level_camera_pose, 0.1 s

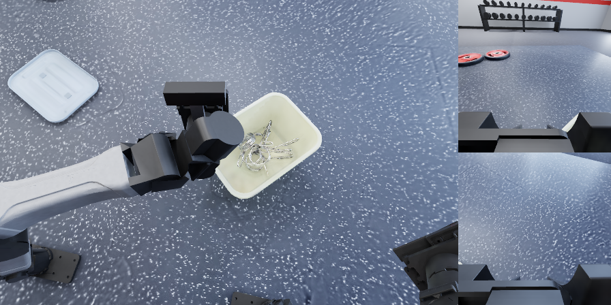R 325 475 -18, 58 74 33, 50 -1 -87, 46. L -49 467 294, 2 24 97, 100 -2 -2, 42. Camera 717, -1 93 37, 100 1 0
R581619245558574533550499413046 L488617324502524597600498498042

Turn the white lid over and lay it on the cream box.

R581619245558574533550499413045 L468618336486525596599497516042
